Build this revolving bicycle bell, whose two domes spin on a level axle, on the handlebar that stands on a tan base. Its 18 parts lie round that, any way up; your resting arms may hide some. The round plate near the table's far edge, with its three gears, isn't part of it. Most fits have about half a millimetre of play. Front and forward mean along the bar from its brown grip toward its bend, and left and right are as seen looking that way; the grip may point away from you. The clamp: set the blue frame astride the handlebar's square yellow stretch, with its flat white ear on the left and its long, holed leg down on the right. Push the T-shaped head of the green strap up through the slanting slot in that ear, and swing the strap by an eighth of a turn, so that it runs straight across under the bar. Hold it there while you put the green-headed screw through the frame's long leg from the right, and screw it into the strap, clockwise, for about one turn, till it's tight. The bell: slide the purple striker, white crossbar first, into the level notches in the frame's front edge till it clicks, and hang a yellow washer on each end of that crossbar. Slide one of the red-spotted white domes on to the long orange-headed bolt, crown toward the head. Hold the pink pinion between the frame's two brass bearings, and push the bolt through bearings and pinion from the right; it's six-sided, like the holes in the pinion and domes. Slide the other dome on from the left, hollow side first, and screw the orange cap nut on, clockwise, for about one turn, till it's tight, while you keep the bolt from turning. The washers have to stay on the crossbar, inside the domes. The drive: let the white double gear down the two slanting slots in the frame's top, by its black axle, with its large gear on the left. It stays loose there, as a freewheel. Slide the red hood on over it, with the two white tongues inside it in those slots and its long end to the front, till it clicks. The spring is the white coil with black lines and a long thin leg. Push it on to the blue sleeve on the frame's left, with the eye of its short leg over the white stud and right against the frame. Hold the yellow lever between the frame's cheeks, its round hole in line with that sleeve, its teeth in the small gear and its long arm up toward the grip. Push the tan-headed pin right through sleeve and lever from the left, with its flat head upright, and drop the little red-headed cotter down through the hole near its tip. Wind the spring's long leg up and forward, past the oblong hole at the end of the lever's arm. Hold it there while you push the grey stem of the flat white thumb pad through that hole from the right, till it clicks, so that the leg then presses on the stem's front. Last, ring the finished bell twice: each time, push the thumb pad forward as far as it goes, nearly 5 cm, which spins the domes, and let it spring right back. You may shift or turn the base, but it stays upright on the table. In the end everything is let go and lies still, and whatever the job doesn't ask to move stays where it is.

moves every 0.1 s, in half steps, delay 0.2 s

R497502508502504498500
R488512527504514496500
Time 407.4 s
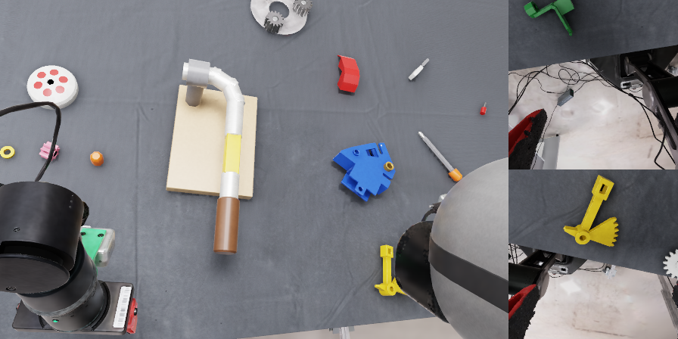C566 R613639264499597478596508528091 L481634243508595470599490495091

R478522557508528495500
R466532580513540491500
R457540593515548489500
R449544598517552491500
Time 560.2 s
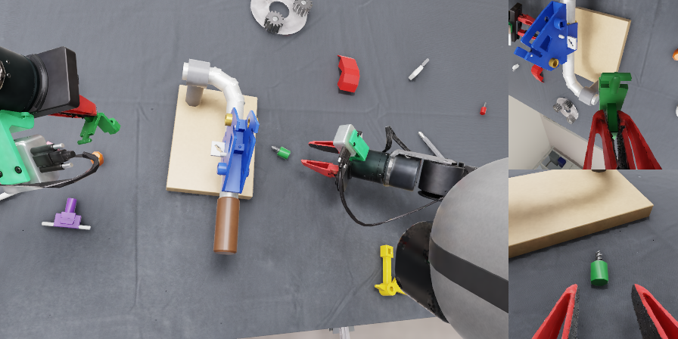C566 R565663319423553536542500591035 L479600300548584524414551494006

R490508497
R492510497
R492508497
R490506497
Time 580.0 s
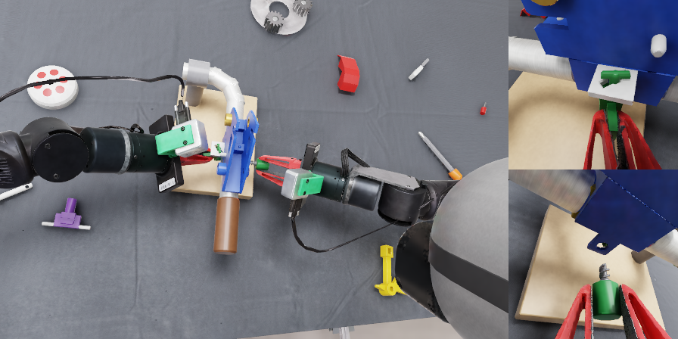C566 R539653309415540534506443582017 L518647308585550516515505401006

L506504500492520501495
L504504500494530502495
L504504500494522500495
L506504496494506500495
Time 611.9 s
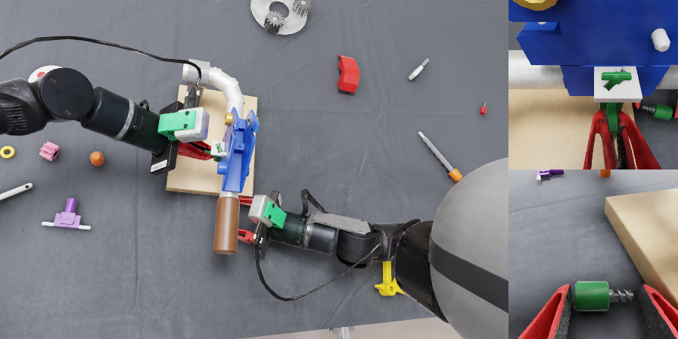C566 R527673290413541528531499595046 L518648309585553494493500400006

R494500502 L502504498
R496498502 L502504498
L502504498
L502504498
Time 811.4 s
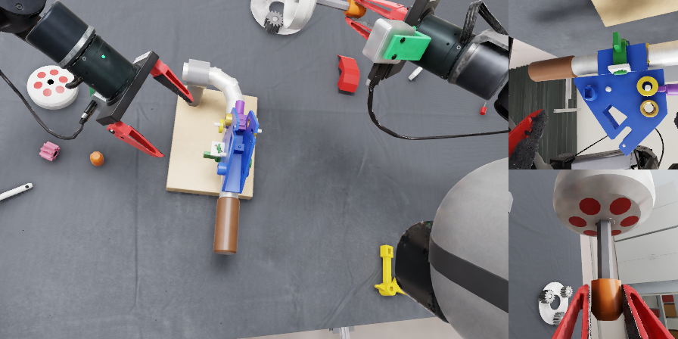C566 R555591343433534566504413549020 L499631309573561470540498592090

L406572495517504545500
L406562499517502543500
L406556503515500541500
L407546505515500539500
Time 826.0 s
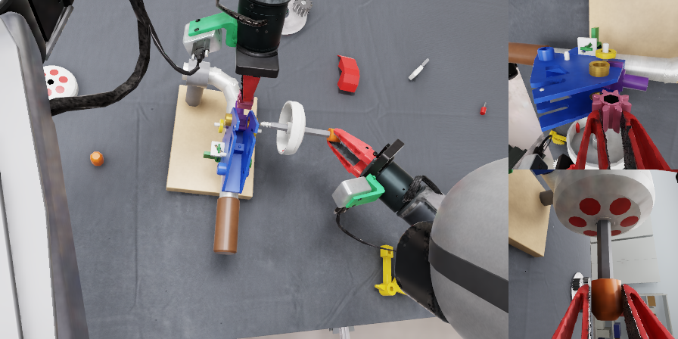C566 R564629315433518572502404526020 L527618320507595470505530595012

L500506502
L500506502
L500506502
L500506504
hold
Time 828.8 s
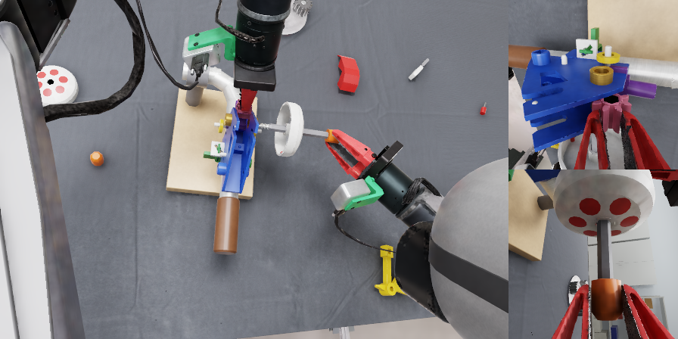C566 R563628314432517571502403524020 L527622318507596472505528596012

L498506496
L500506496
L500504496
L500504496
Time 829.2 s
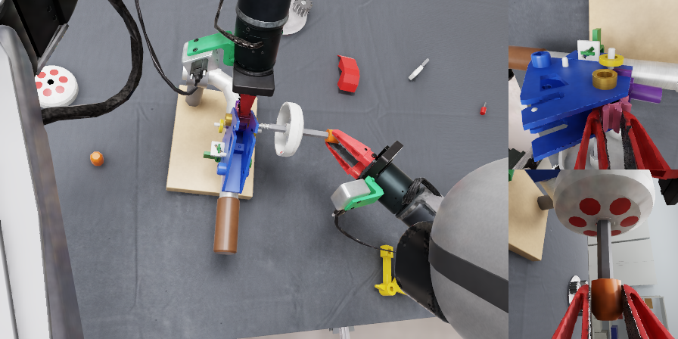C566 R563628314432517571502403524020 L527623318507596472505528596012

L498504496
L498506498
L498506498
L500504498
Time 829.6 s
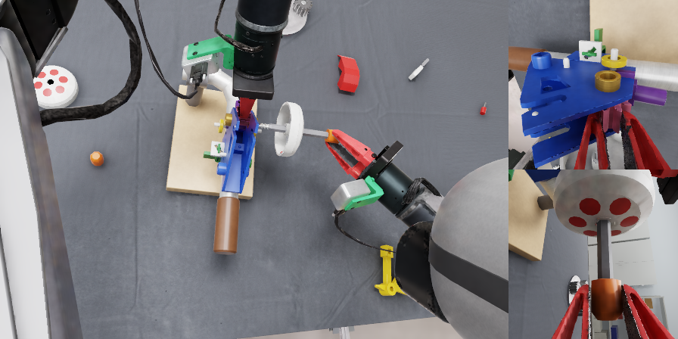C566 R563628314432517571502403524020 L527624317507596472505528596012

L500504496
L500504496
L500504496
L498504498
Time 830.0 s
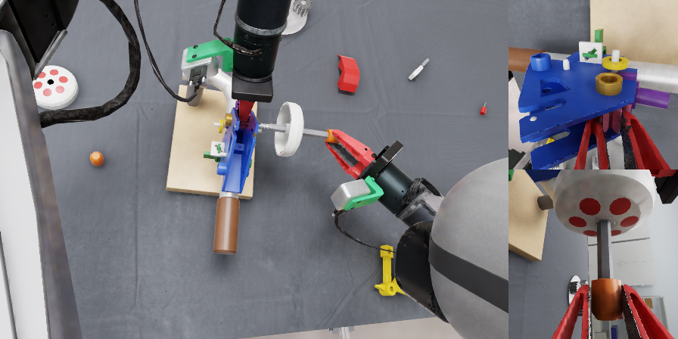C566 R563628314432517571502403524020 L527625316507596472505528596012

L498504498
L500504498
hold
hold
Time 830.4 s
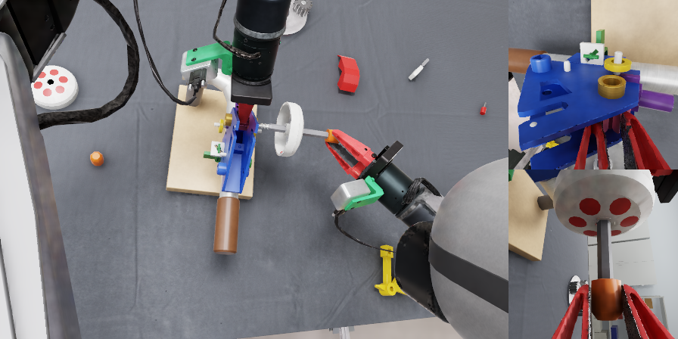C566 R563628314432517571502403524020 L527626316507596472505528596012

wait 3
R500500502
R502502504498500500490
R502502504
R502502506496500500490
R502502506
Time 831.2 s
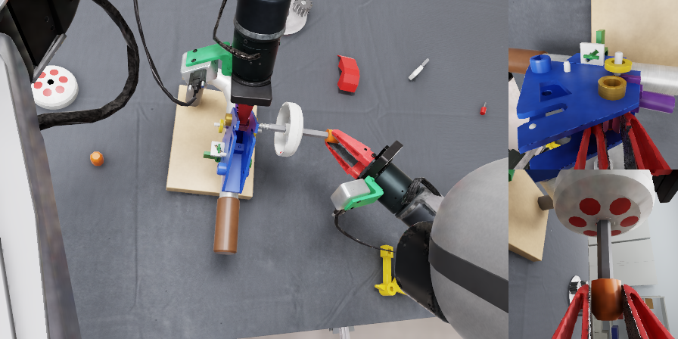C566 R562629314432517571502403525020 L527626316507596472505528596012

R502500506
R502500504
hold
hold
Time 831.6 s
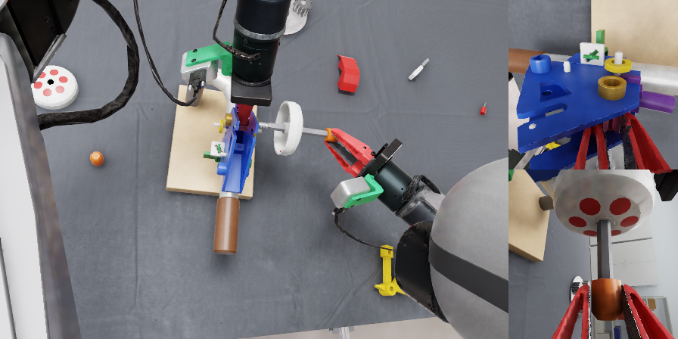C566 R562629315432518571502404526020 L527626316507596472505528596012

hold
R494500502
R490500501
R490500501
R486498499
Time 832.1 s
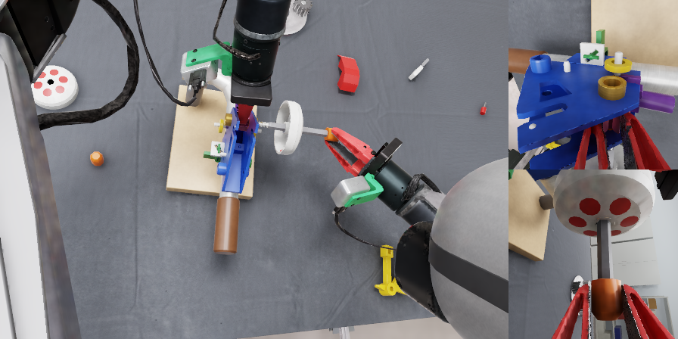C566 R563629316432518571502404527020 L527626316507596472505528596012

R484498499
R484498499
R484498499
R482498499
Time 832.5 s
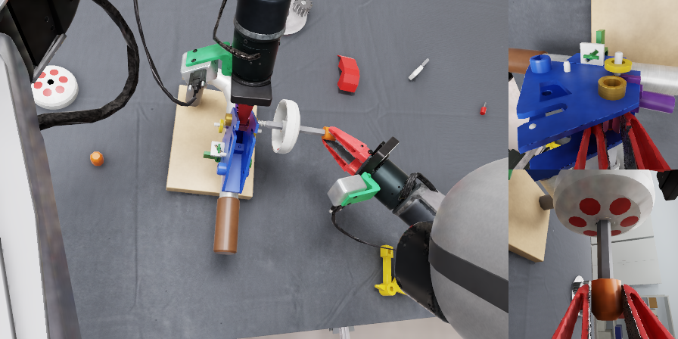C566 R561629316432518571502404527020 L527626316507596472505528596012

R480498497
R478498494
R476496494
R475496492
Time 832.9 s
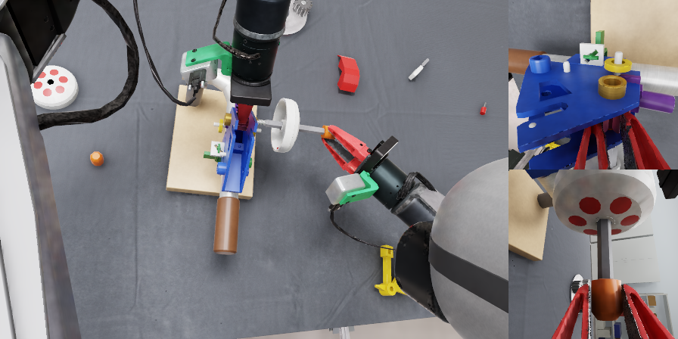C566 R561629316434519572502404526020 L527626316507596472505528596012

R476498494
R486498497
R488498499
R490498499
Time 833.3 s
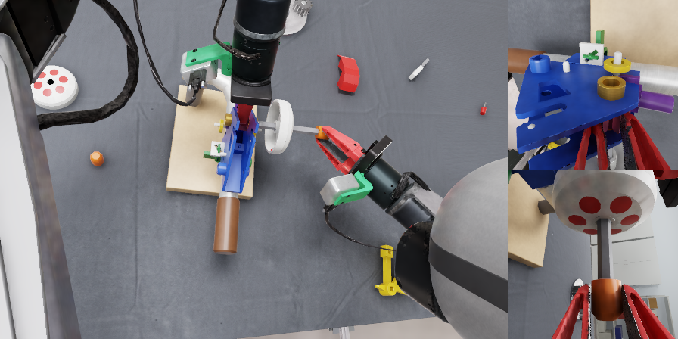C566 R558629316432518571502404527020 L527626316507596472505528596012

R488498497
R488498497
R488498497
R488498497
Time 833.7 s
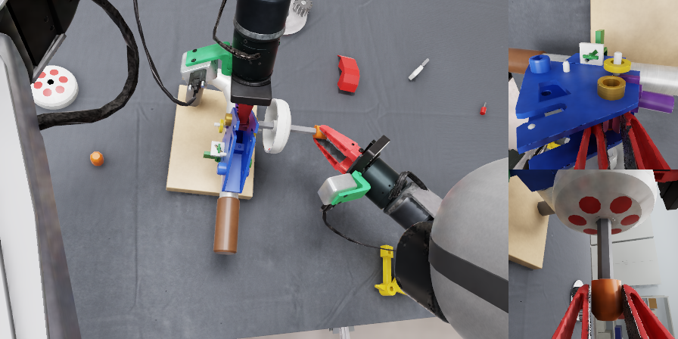C566 R557629316432518571502404527020 L527626316507596472505528596012

R488498497
R488498497
R490498497
R492498497
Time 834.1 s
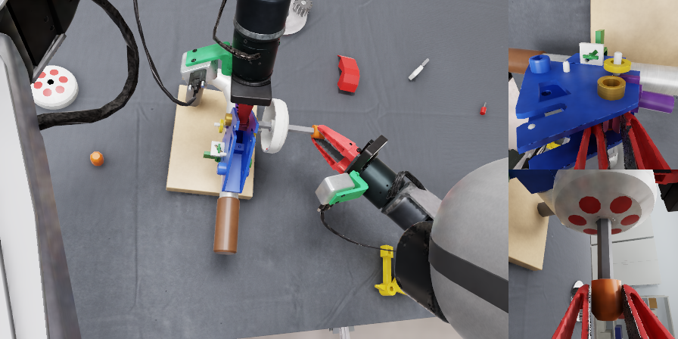C566 R557629316433518571502404527020 L527626316507596472505528596012

R492498497
R492498497
R494498498
R496498498
R496498498
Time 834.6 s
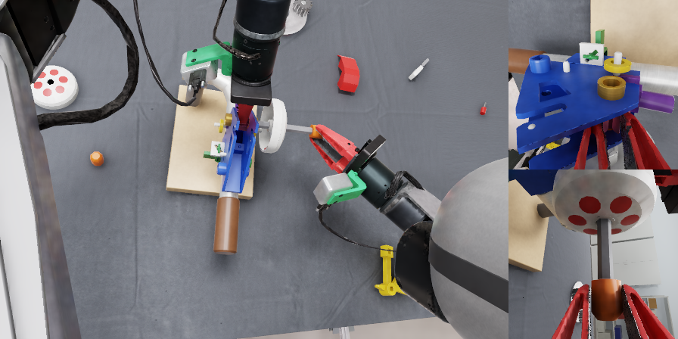C566 R556629316432518571502404527020 L527626316507596472505528596012

R496498498
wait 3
R494500498500500498490
R490500497
R490500497
R492500497500502500490
R492500499
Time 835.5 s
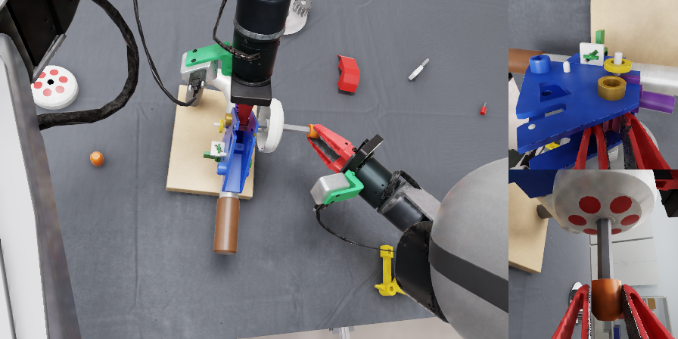C566 R555629316433519572501404526020 L527626316507596472505528596012

R492500497
R492502499
R492502499
R494502498
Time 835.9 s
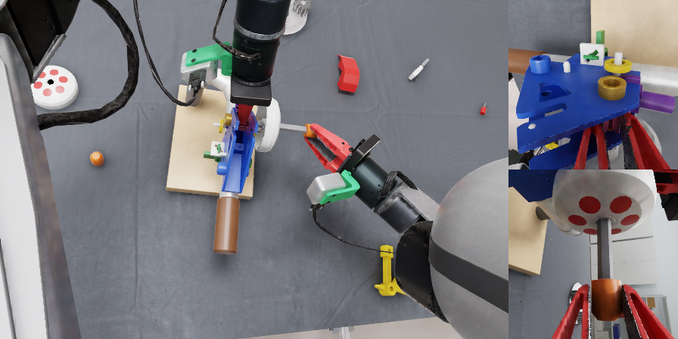C566 R553629316433519572501403526020 L527626316507596472505528596012

R494502498498502500490
R496502498
R496502500
R498502500
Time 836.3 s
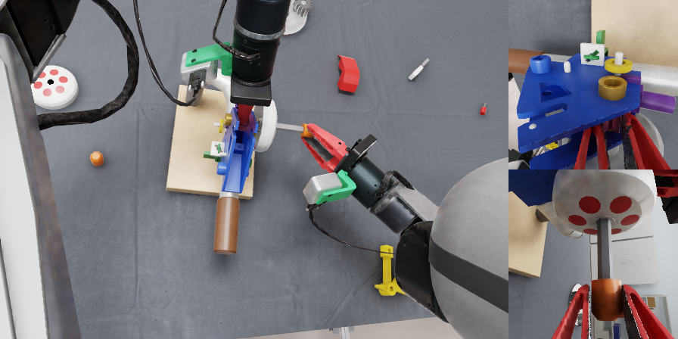C566 R552629316434519572502404526020 L527626316507596472505528596012

R496502500
R496502500
R494502500500502498490
R494500500
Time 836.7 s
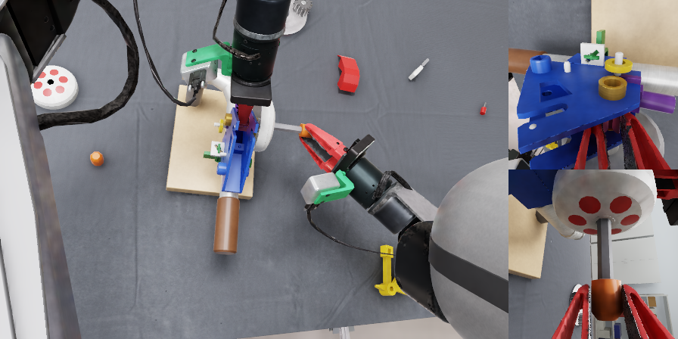C566 R551629316434519573502404527020 L527626316507596472505528596012

R496502500
hold
hold
hold
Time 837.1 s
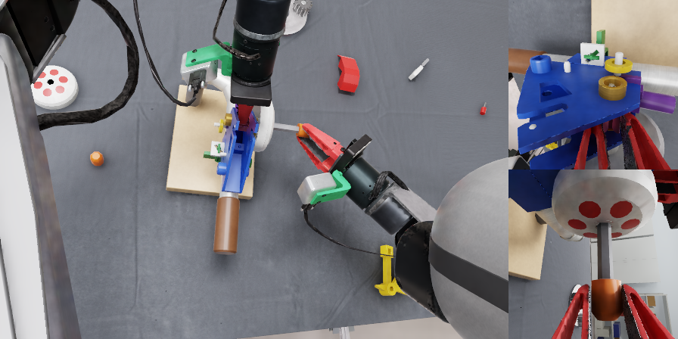C566 R550629316434519573501404526020 L527626316507596472505528596012

hold
L500500500500500500514
L502500498
hold
L502498500500500500492
L500488502500500500491
L498478506500502500494
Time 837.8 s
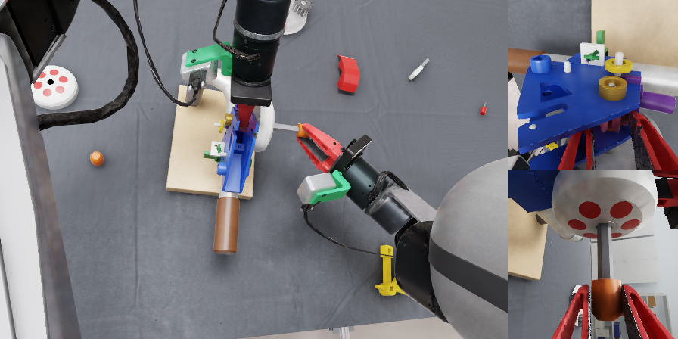C566 R550629316434519573501404526020 L527626316507596472505528596021

L497472508
L499470508
L498470506
L500472506
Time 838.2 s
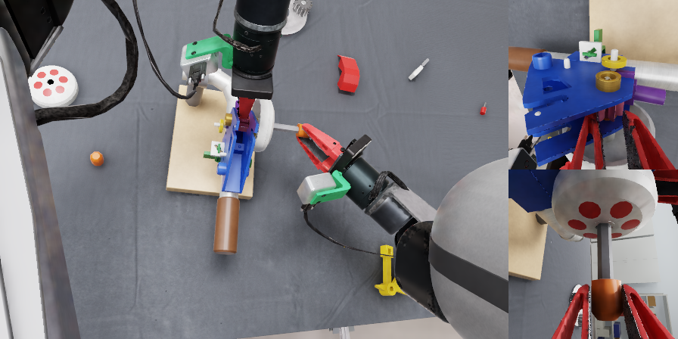C566 R550629316434519573501404526020 L527622317508596473505527596016

L500482504
L500492500
L500496496
L500496496
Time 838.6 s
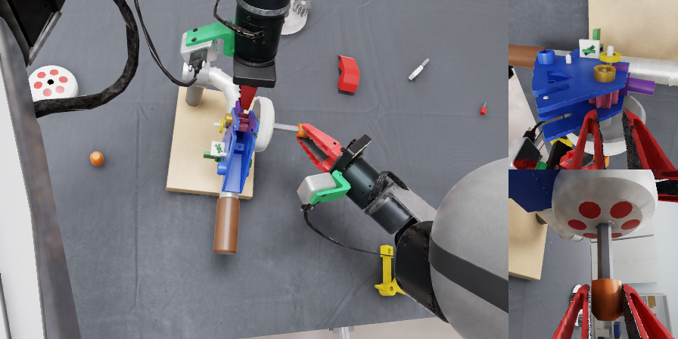C566 R550629316434519573501404526020 L527619319508596473505527596016

hold
hold
hold
hold
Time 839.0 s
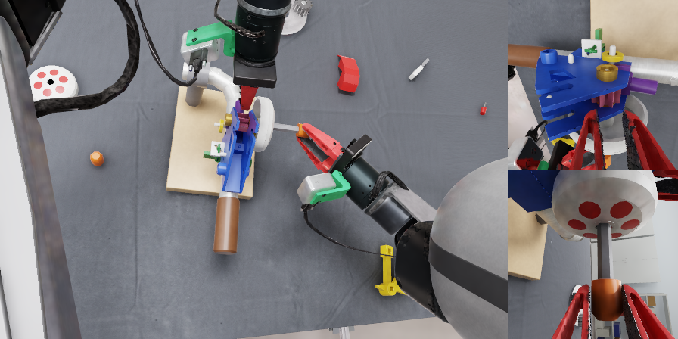C566 R550629316434519573501404526020 L527618318507596472505528596016

R492500499
R484500501
R478498498
R476498498
R482498499
R482498499
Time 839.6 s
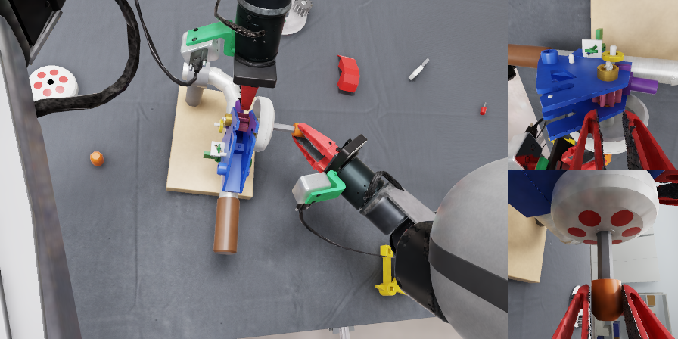C566 R548629316435519574501403526020 L527618318507596472505528596016

R482498499
R482498499
R482498499
R484498499
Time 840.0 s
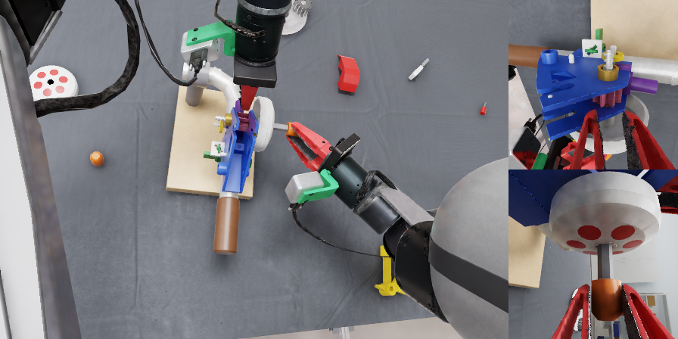C566 R545629316435519573501404526020 L527618318507596472505528596016

R484498499
R486498499
R486498499
R488498499
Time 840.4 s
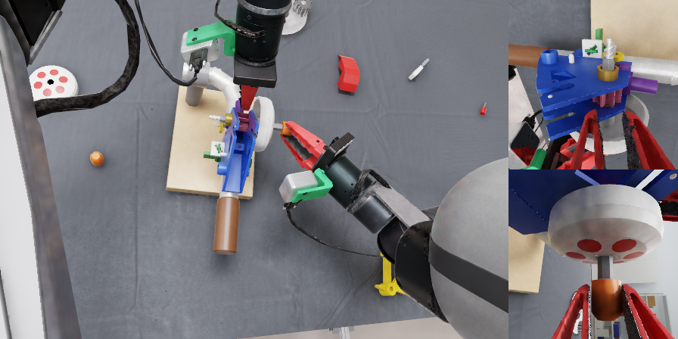C566 R543629316435519573501404526020 L527618318507596472505528596016

R488498499
R490498499
R490498497
R490498499
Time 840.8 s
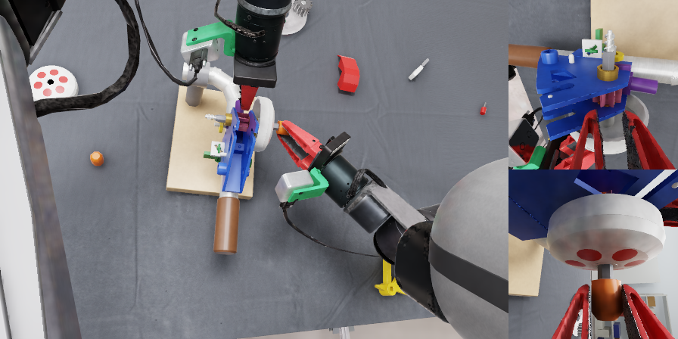C566 R542629316435519573501404526020 L527618318507596472505528596016

R490498499
R492498499
R492498499
R490498499
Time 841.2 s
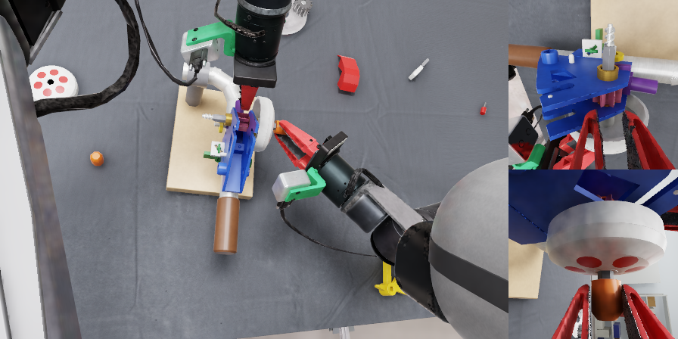C566 R541629316435519573501404526020 L527618318507596472505528596016

R490498499
R490498499
R490498499
R490498499
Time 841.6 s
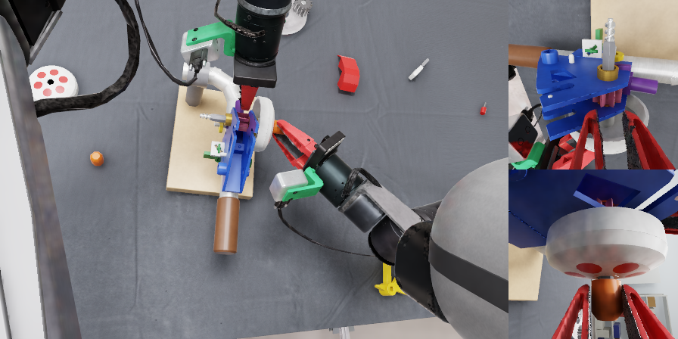C566 R540629316435519573501404526020 L527618318507596472505528596016

R492498497
R494498498
R494498498
R494498498
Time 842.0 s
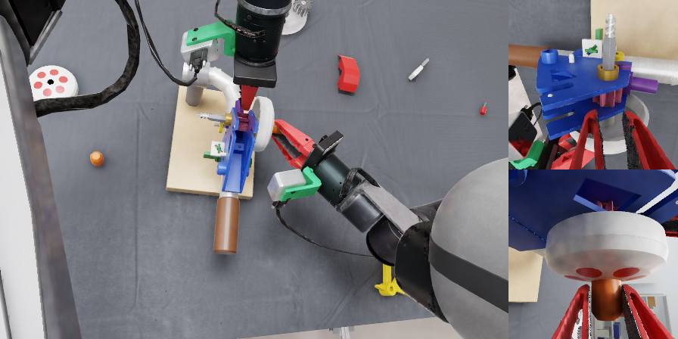C566 R539629316435519573501404526020 L527618318507596472505528596016

R494498498
R494498498
R494498498
R496498500
R496498498
R496498498
R496498500
R496498500
R496498498
R496498498
R496498498 L500488500
R496498500 L500476500
R496498498 L500468502
R496498498 L500468502
R496498498 L502480500
R496498500 L502480500
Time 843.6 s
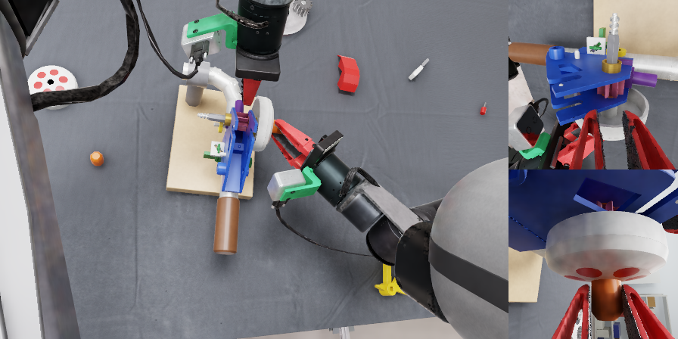C566 R539629316435519573501404526020 L527613318507596472505528596016

R496498498 L500476500
R496498498 L500470500
R496498498 L500476500
R496498498 L500488500
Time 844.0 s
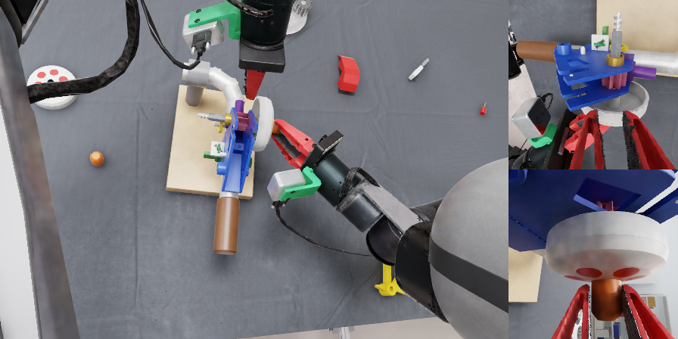C566 R539629316435519573501404526020 L527609318507596472505528596016

R496498498
R496498500
R496498500
R496498498
